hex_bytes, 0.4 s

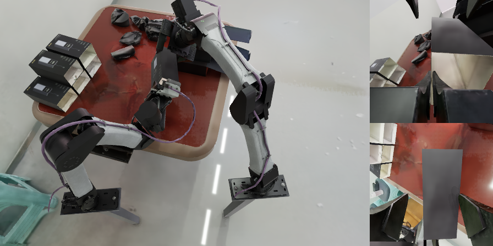R -69 598 623, -45 72 52, 86 51 4, 87. L -119 654 530, 3 -11 99, 86 51 4, 2. Camera 861, -1 88 48, 100 2 0

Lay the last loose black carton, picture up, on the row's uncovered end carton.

86C8476B585C8516C900070755286991775B995FFF
